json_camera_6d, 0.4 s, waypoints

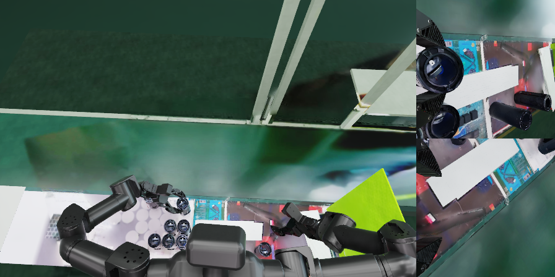R 333 389 1244, -39 12 91, 65 -67 37, 85. L -132 330 1309, 69 46 56, -18 86 -48, 61. Camera 1489, 1 -48 -88
{"right": {"position": [0.333, 0.389, 1.244], "rotation": [-0.653, -0.735, -0.180, 0.650, -0.667, 0.365], "gripper": 0.085}, "left": {"position": [-0.132, 0.330, 1.309], "rotation": [0.697, -0.230, -0.679, -0.184, 0.858, -0.480], "gripper": 0.061}}

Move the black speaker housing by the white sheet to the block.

{"right": {"position": [0.333, 0.389, 1.245], "rotation": [-0.662, -0.728, -0.178, 0.640, -0.673, 0.371], "gripper": 0.086}, "left": {"position": [-0.252, 0.354, 1.296], "rotation": [0.599, 0.010, -0.801, -0.554, 0.727, -0.406], "gripper": 0.050}}
